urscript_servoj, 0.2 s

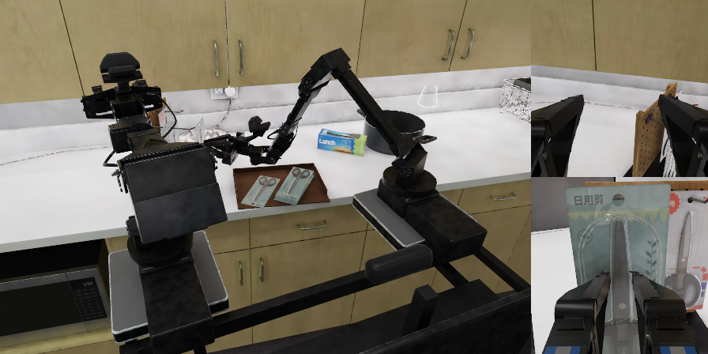R joints 32 49 13 154 71 -169, 469 88 208, 56 82 11, 82 -57 1, 18. L joints 4 -55 68 0 -16 1, 294 311 466, 100 7 5, 7 -100 -1, 65. Camera -591 313 747, 79 -32 -53, -37 -93 0
servoj([0.5529, 0.8615, 0.2306, 2.6898, 1.2413, -2.9421]) # right
rq_move(183) # right
servoj([0.0729, -0.9653, 1.1820, 0.0004, -0.2804, 0.0093]) # left
rq_move(0) # left

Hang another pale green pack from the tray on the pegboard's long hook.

servoj([0.5655, 0.8878, 0.1974, 2.6942, 1.2333, -2.9363]) # right
rq_move(205) # right
